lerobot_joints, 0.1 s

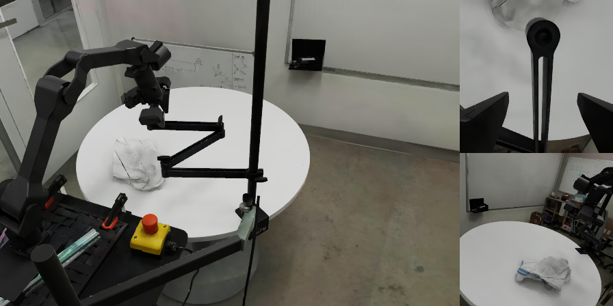R joints -10 131 114 -60 8 -116, 487 -112 265, 20 -17 -97, 95 27 15, 61. Camera -356 -614 937, 72 24 -65, 33 -95 1
{"j1.pos": -10.2, "j2.pos": 130.6, "j3.pos": 114.0, "j4.pos": -60.1, "j5.pos": 7.7, "j6.pos": -115.9, "grip.pos": 71}

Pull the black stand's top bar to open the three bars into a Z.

{"j1.pos": -9.9, "j2.pos": 129.3, "j3.pos": 121.9, "j4.pos": -69.5, "j5.pos": 7.4, "j6.pos": -115.5, "grip.pos": 71}
